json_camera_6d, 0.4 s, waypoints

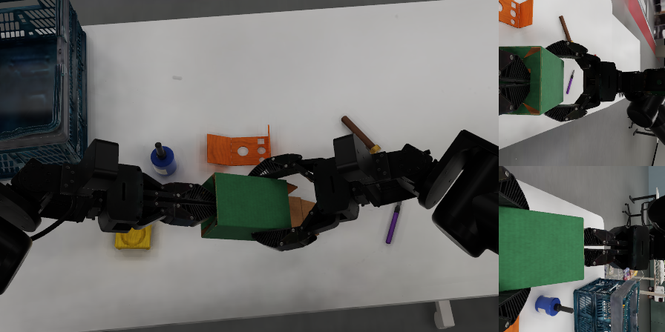R 6 65 831, -91 23 35, -8 -92 39, 81. L -57 60 802, 90 11 41, 7 91 -40, 2. Camera 905, 0 -39 -92
{"right": {"position": [0.006, 0.065, 0.831], "rotation": [-0.410, -0.332, -0.850, -0.077, -0.916, 0.395], "gripper": 0.081}, "left": {"position": [-0.057, 0.060, 0.802], "rotation": [0.424, -0.393, -0.816, 0.069, 0.912, -0.404], "gripper": 0.002}}

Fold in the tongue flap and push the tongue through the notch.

{"right": {"position": [0.006, 0.064, 0.832], "rotation": [-0.411, -0.332, -0.849, -0.076, -0.916, 0.395], "gripper": 0.066}, "left": {"position": [-0.114, 0.049, 0.773], "rotation": [0.425, -0.391, -0.816, 0.069, 0.913, -0.401], "gripper": 0.030}}
